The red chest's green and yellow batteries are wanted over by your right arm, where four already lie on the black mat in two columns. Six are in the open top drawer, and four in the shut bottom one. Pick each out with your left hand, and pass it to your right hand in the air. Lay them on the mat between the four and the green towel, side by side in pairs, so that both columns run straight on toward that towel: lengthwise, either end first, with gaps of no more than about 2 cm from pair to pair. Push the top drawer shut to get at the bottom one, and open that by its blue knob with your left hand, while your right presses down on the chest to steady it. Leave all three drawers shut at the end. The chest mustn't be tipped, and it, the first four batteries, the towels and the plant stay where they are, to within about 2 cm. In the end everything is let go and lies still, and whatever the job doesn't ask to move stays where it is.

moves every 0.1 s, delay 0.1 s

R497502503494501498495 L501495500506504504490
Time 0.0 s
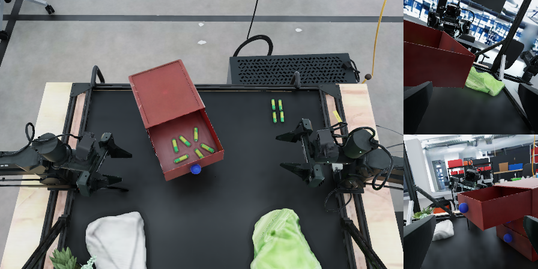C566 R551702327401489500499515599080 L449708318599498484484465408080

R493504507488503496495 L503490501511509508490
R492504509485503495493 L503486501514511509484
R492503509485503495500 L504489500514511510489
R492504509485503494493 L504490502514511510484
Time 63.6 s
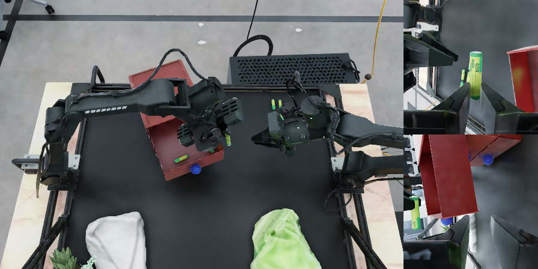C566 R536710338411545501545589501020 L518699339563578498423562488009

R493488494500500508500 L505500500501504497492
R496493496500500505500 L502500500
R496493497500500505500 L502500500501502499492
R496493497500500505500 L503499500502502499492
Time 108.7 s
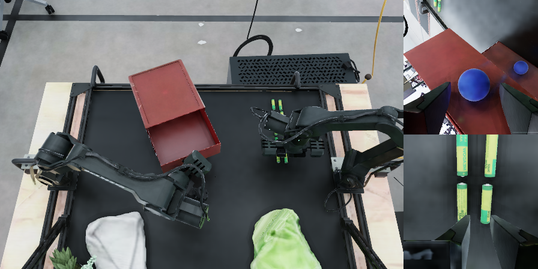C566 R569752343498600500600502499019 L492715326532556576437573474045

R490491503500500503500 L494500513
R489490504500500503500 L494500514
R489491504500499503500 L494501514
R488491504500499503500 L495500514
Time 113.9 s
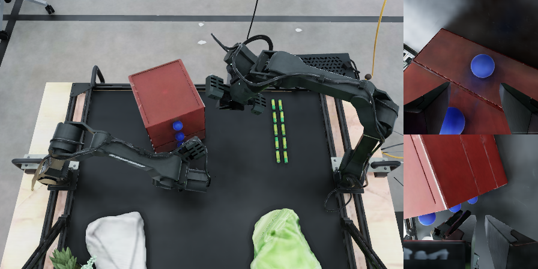C566 R511706363445583501583555500009 L482742346508567574418547467046

R490492503500500503500 L500504500499500501500
R490493502500499503500 L500504500
R492494502 L499504500500500502500
R493495501500500502500 L500503500
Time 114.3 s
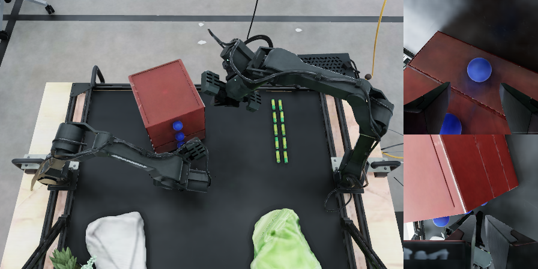C566 R507703364442581501581558500009 L482744346507567574417545466046

R493495501 L500503500
R494495501500500502500 L500503500
R494495502 L500503500499500501500
R495497502500500502500 L500503500
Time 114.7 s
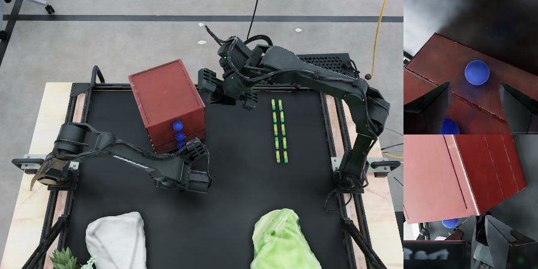C566 R505702365440580501580560500009 L482745346506567574417544467046

R495497501 L500502499
R497499500 L500502499
R496498500500500501490
R496497501500500501490
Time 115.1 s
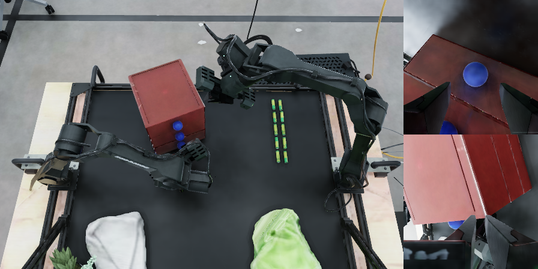C566 R503700366438579501579562500001 L482746346506568574416543466046

R496497501
R496496501500500501500
R496497501
R496498501500500501500
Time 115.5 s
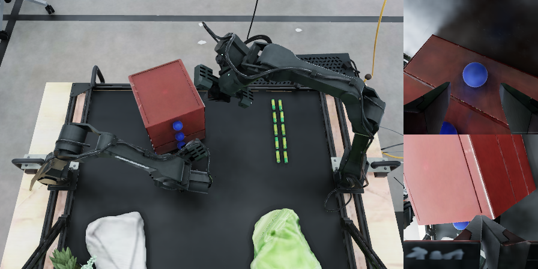C566 R501699366437578502578563500000 L482746346506568574416543466046

R495497500
R496497501500500502500
R496497501
hold
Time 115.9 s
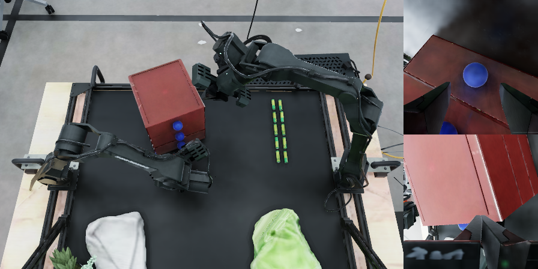C566 R499698366436577501577564500000 L482746346506568573416543466046

hold
hold
hold
R495501502 L500503503
R489501504 L500506506
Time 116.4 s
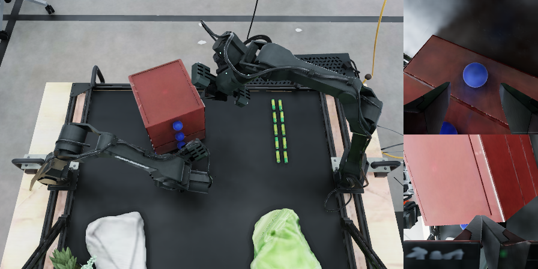C566 R499698367436577502577564500000 L482746346506568573416543466046

R486502504 L500506507
R485502504 L499506507
R486502504 L500506507
R486502504 L500506508
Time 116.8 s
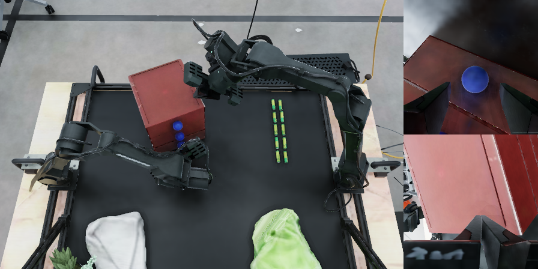C566 R493699368436577501577564500000 L482748349506568573417543466046

R491501502 L500504505
R492504502 L500504504
R491506502 L500504505
R492510502 L500505506
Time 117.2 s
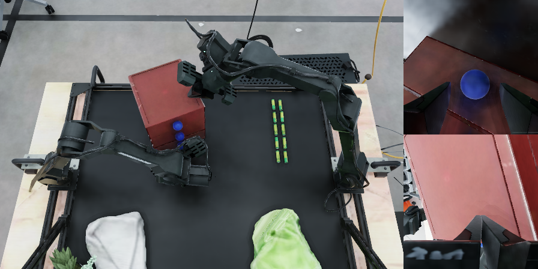C566 R489701369436577501577564500000 L482750351506568573417544466046

R493511501 L500504506
R496510500 L500503504
R499508500 L500502503
R500509500 L500501501501500501460
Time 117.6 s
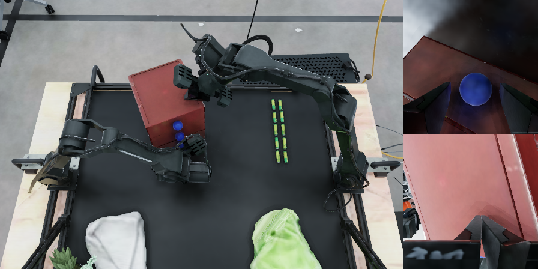C566 R487705370436577501577564500000 L482751353506568573417543466046

R500510500 L500501500501500501460
R500507500 L502500494500500500468
R500505500 L505500489500500500473
R501504500 L506499486500500500473
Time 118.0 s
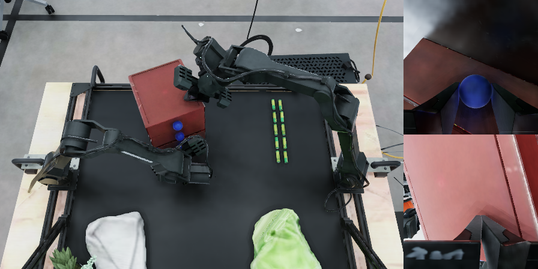C566 R487705370434575501575566500000 L483752352505568574416543466029

R501504500 L506499486500500500473
R501505500 L506499486
R501504500 L506499486
R500504499 L506499486
